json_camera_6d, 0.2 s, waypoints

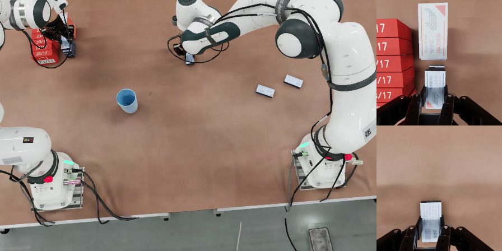R 6 -315 1351, 2 34 94, 99 -12 3, 35. L -549 -374 1325, 1 34 94, 99 -12 3, 35. Camera 1184, -1 -34 -94
{"right": {"position": [0.006, -0.315, 1.351], "rotation": [-0.123, -0.933, 0.338, 0.992, -0.122, 0.025], "gripper": 0.035}, "left": {"position": [-0.549, -0.374, 1.325], "rotation": [-0.122, -0.932, 0.340, 0.992, -0.118, 0.035], "gripper": 0.035}}

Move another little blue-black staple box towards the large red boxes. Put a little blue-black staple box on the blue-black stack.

{"right": {"position": [0.007, -0.317, 1.351], "rotation": [-0.123, -0.933, 0.340, 0.992, -0.122, 0.024], "gripper": 0.000}, "left": {"position": [-0.548, -0.375, 1.320], "rotation": [-0.121, -0.933, 0.338, 0.993, -0.117, 0.033], "gripper": 0.000}}
